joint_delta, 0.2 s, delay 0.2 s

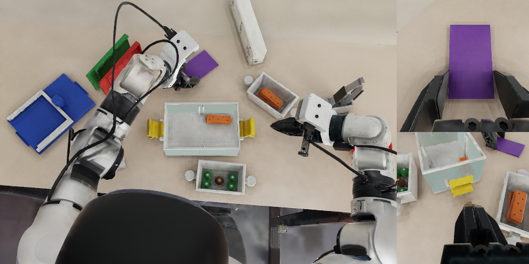R joints -39 -53 24 32 28 -5 78, 307 -147 61, 11 80 -58, 99 -13 0, 0. L joints -64 16 -24 43 -8 50 -32, 423 53 11, 49 -41 -77, -65 -76 -1, 51. Camera 76 -27 682, 30 5 -95, 17 -99 0

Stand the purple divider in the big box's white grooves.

R501430491305497591421520 L486541511401475609456459
